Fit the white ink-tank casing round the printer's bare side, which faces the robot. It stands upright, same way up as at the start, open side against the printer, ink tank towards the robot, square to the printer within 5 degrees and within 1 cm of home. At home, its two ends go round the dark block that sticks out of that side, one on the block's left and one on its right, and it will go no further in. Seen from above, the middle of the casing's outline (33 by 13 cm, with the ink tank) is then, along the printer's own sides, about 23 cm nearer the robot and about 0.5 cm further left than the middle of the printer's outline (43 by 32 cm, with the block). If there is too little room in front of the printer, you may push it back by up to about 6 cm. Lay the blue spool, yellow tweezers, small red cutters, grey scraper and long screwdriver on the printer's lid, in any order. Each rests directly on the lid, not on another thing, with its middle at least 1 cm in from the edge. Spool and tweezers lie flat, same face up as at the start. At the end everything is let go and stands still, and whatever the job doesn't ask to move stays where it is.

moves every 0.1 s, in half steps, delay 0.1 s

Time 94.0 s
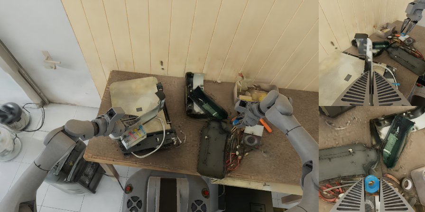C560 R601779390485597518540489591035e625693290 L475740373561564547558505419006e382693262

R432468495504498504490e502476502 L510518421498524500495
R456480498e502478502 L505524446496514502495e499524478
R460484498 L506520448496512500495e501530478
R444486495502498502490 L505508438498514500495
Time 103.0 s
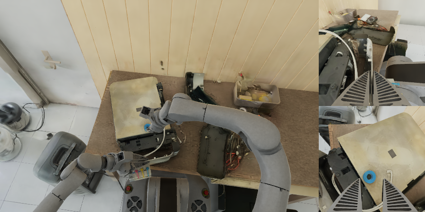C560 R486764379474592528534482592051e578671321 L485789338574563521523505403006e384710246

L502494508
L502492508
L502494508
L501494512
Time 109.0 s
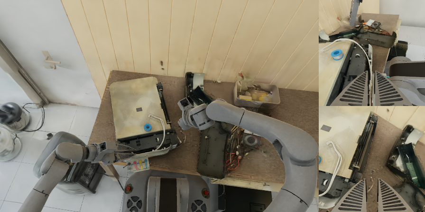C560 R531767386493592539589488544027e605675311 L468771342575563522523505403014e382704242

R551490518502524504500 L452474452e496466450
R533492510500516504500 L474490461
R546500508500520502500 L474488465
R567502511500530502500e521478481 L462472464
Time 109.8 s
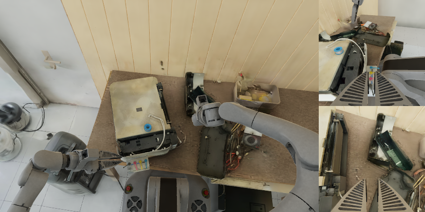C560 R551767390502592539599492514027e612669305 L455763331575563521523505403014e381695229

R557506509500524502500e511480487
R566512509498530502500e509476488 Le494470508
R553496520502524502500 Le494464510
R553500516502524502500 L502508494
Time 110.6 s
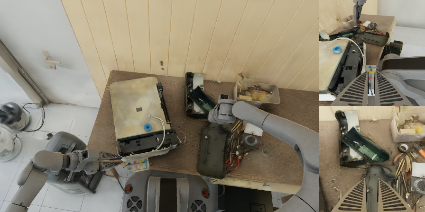C560 R576772393513593535597495478027e617667301 L455763331575563520523504403014e380690230

R559508515500524504500 Le496470510
R564518509500526502500 L502508494
R570528505498528502500
R570528505498526502500 L500498504
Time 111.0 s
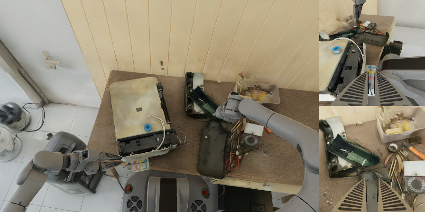C560 R588773397516593533592498461027e618668300 L456763331575563520523504403014e380687231

R570528505498526502500 L500498504
R572528503498526502500
R570528503498526502500 Le498482506
R566538503496524502500 Le498482506
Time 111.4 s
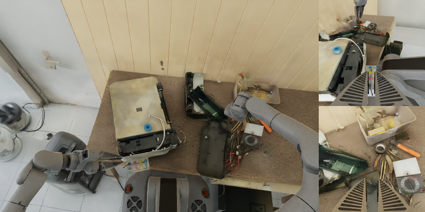C560 R602777399520593530584499446027e618672299 L455763331575563521523505403014e380686231

R564546503496524502500 L500504494
R558552503498522502500
R532534502500514502500
R514544501500506502500
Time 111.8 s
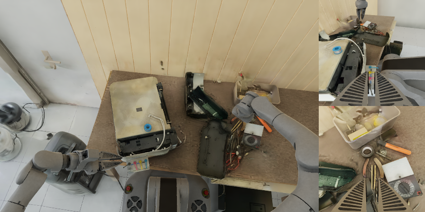C560 R615785399524594525574499433027e617677301 L455763331575563521523504403014e380685232

R504556504500504502500
R508560500e490550506
R504550500498502500500e492548504 Le498488508
R512542489 Le498486508
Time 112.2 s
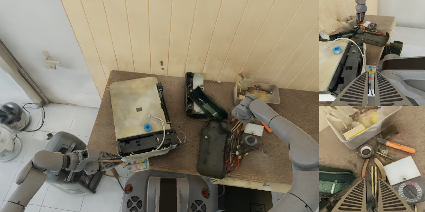C560 R616793401523594526572501431027e616682302 L455763331575563521523505403014e380684232

R505536488 L500506496
R496528498
R496526500
R498520500
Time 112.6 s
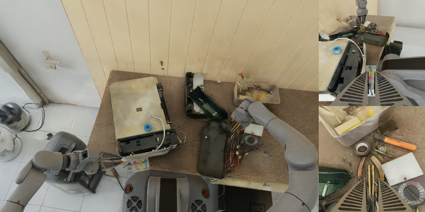C560 R618800400524594524571500430027e615687302 L455763331575563520523504403014e380683232

R498516500
R498514500e498522498
R498514500e498524498
R504522490
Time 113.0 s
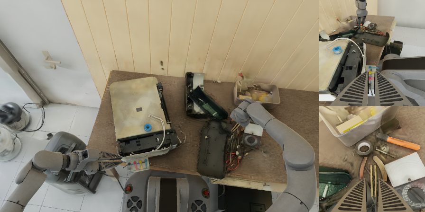C560 R617801401524594525572500430027e614689302 L455763331575563520523504403014e380683232

R504520492
R500510496
R496506498
R496504498
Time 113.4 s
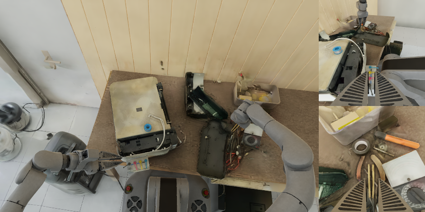C560 R618804400524594524571500430027e614691302 L455763331575563521523504403014e380683232

R496504500
R496502500
R496502498
hold
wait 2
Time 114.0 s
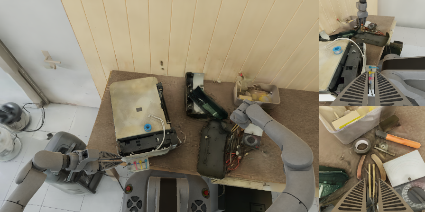C560 R617804400524594524572500430027e614692302 L455763331575563521523504403014e380682232

hold
R506520506
R511542512500496500500
R510550510
R508550508
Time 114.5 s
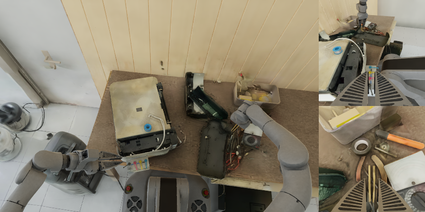C560 R619809402523594525572500431027e612694303 L455763331575563521523504403014e380682232

R506538506
R502528504e482534503
R500516504e488528499
R504518492
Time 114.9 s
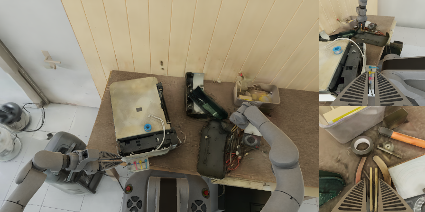C560 R620815404523594525573501432027e608700305 L455763331575563521523504403014e380682232

R506510494
hold
R498500502500500500482
R498500500500500500482
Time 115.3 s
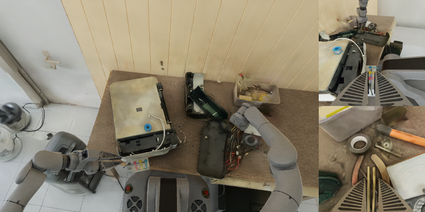C560 R621817403523594524573500431022e608702304 L455763331575563521523504403014e380682232

R498500500500500500492
R498500500500500500492
R500500500500500500492
R500496500
R500494500
R500478500
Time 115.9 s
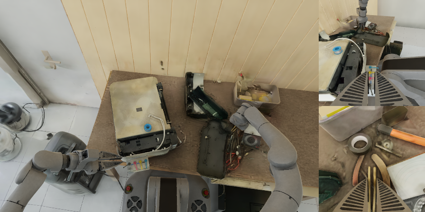C560 R620817403523594524573500432018e608702304 L455763331575563521523504403014e380682232

R502462502
R504442506
R504432506
R504452508
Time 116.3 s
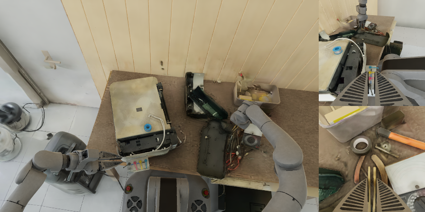C560 R620810402524594524574499432018e610698304 L455763331575563521523504403014e380682232

R504478508
R504492504
R504494504
R502494504
R502496502
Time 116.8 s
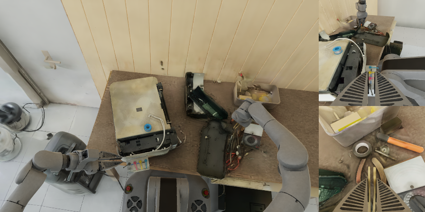C560 R620806403523594524573499432018e612696303 L455763331575563521523504403014e380682232

hold
hold
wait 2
R498474500500496500490
R496448500500494500490
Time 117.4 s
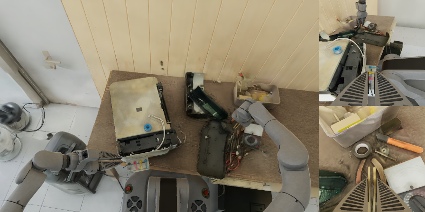C560 R620805403523594524573500432018e612694303 L455763331575563521523504403014e380682232

R484416501500488502490
R472398499500484502490
R444400501502482502490
R420416500502480502490
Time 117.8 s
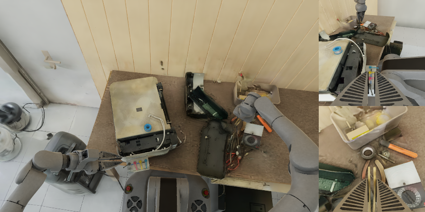C560 R616789403521594526578500438018e616687301 L455763331575563521523504403014e380682232

R416444498500482502490
R424464500500486502490
R426476498500486500490
R448484500500490500490
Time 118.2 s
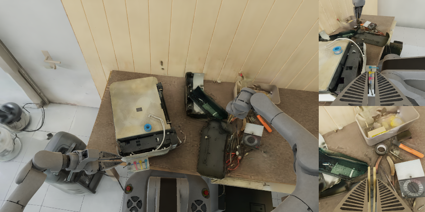C560 R600778403516594528585501447018e617681301 L455763331575563521523504403014e380682232

R448484500500492502490
R436482497500490502490e489472513
R424478498502486500490e485466515
R448480504502490500490
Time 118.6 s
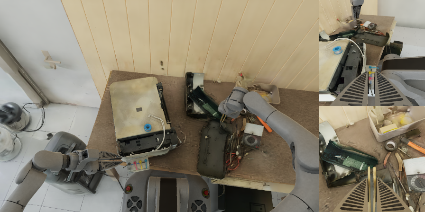C560 R589775402514595529588502452018e615678303 L455763331575563521523504403014e380682232

R448484502500490500490
R438488497500488500490
R422484496500486502490
R448488498500490500490
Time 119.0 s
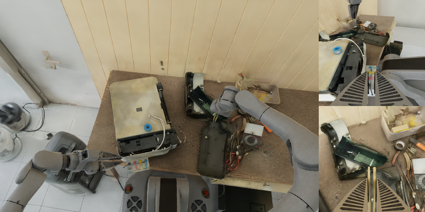C560 R577772402511594531591503459017e612675306 L455763331575563521523504403014e380682232

R448490498500490500490e481474513
R434490497500488500490e477472515
R424484500502484500490
R446492499502488502490
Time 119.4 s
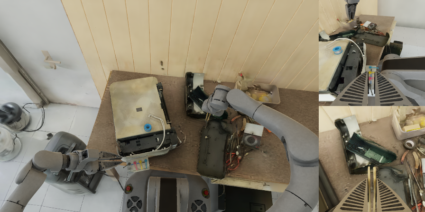C560 R565770402509595532594503465017e608671308 L455763331575563521523504403014e380682232

R444494499500488502490
R434492499500486500490
R420494496500484502490
R446500493498488502490
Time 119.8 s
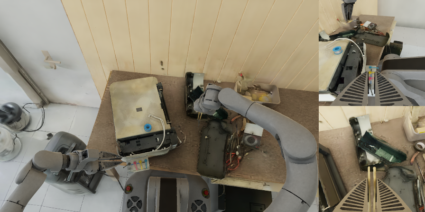C560 R553767402505594533596504473018e604670311 L455763331575563521523504403014e380682232

R446504493498488500490
R432504493500486500490e467490518
R417504490498482502490e461492518
R448500494500488500490
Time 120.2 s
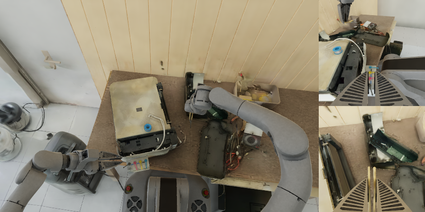C560 R541767401501594533598505481018e599669314 L455763331575563521523504403014e380682232

R446500497500488500490
R432502495500484502490
R420506492498482502490
R448508492498486500490
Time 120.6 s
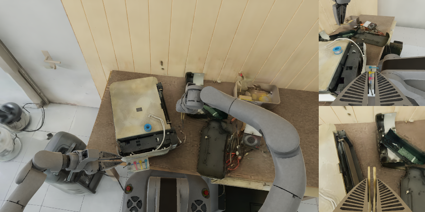C560 R529765401497594534599507490017e593668316 L455763331575563521523504403014e380682232

R446508493500486500490
R434508493500484500490
R420508492500482500490
R446508493500486500490
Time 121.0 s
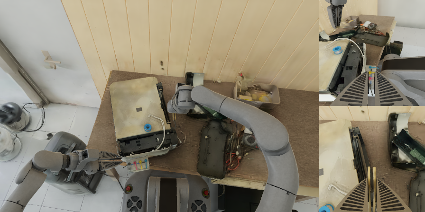C560 R517765401494594533600507499017e586669319 L455763331575563521523504403014e380682232

R446508493500486500490
R436506495500484500490
R422508492498482500490
R446510493498486500490
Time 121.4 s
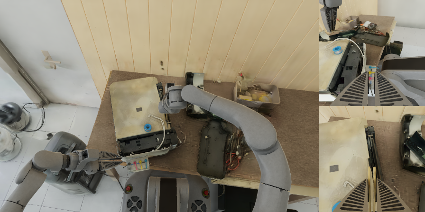C560 R505765401490594533599508507017e578671321 L455763331575563521523504403014e380682232

R445510491500486500490e464524506
R436508491500484500490
R425512488498482500490
R447510490498486500490
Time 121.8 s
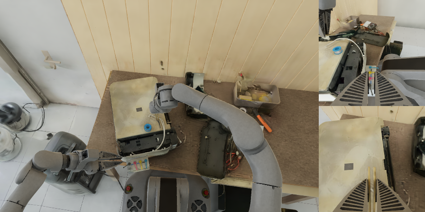C560 R493765400486594532598509517017e569674322 L455763331575563521523504403014e380682232

R445514491500488500490
R436520493500488500490
R433520487498488500490
R441530487498490500490
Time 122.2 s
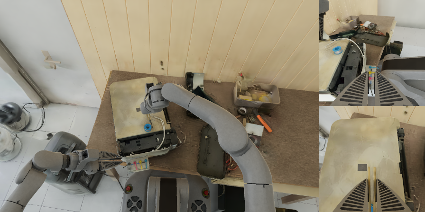C560 R481766400483593531597510524017e558678321 L455763331575563521523504403014e380682232

R441540489500494500490e429552483
R443548487e423558476
R453556482
R469538485
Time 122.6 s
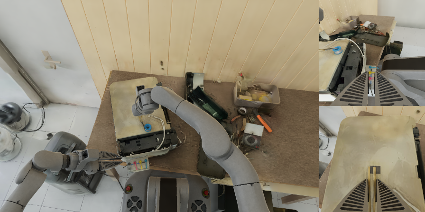C560 R471772400482593532596510526017e546685319 L455763331575563521523504403014e380682232

R485524487e463518484
R500518494e484512491
R504516492498498498514e488506495
R502510492498498498514
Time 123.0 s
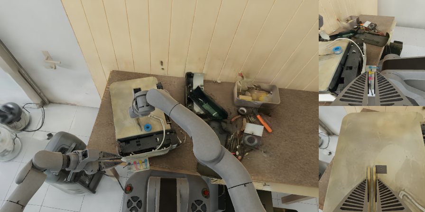C560 R467775400482593531596510526018e540689316 L455763331575563521523504403014e380682232

R502508492498498498511
R502508494
R501492488
R507476486
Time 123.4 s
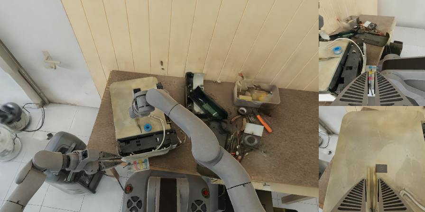C560 R467775398482594530596510527029e540689316 L455763331575563521523504403014e380682232

R512452491
R516442493
R510460500
R506482506
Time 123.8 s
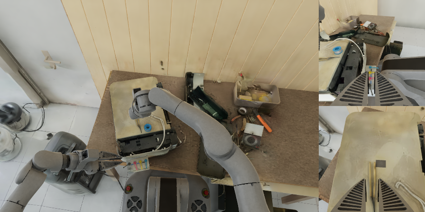C560 R469768395482594530596509528029e547685319 L455763331575563521523504403014e380682232

R500494506e504488502
R500494504
R498492506
R498496504
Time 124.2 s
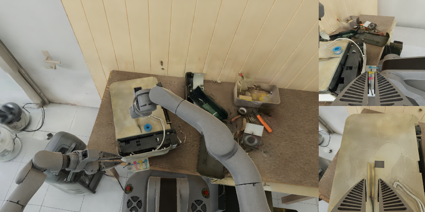C560 R470767395482594530596509527029e549683320 L455763331575563521523504403014e380682232

R500498504
hold
hold
hold
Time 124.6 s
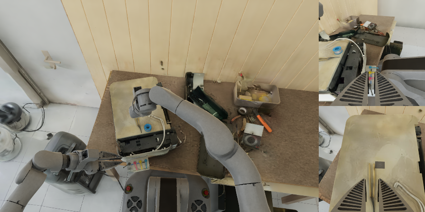C560 R469767395482594530596510527029e548683319 L455763331575563521523504403014e380682232

hold
hold
hold
R530500491500502500500
R557500481498506498500
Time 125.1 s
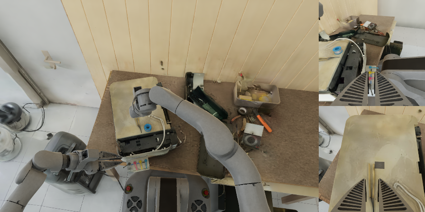C560 R470767395482594530596509527029e550683320 L455763331575563521523504403014e380682232

R554498493500508498500
R552498494500508500500
R563498483498508500500
R577498482498510498500e582464500
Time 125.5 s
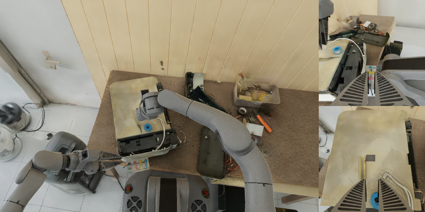C560 R479767391484594530597509524029e563680322 L455763331575563521523504403014e380682232

R554498491500506498500e552460500
R550490496502506500500
R559492485500508500500
R577498480498510498500
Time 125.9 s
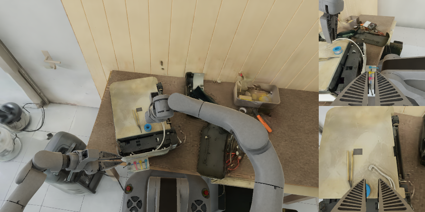C560 R491767387486595529598508520029e575675321 L455763331575563521523504403014e380682232

R554496489500506498500
R554498489500506500500e543466488
R565498485500508498500e551460484
R571488487500510498500
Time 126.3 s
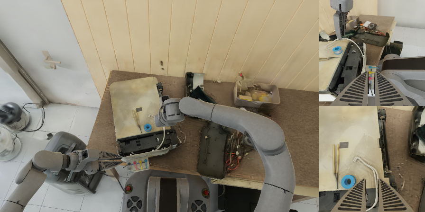C560 R503768383489595529599507515029e585671319 L455763331575563521523504403014e380682232

R546492492500506500500
R551498488500506500500
R563498483500508498500e547472476
R577498482500510498500e553466471
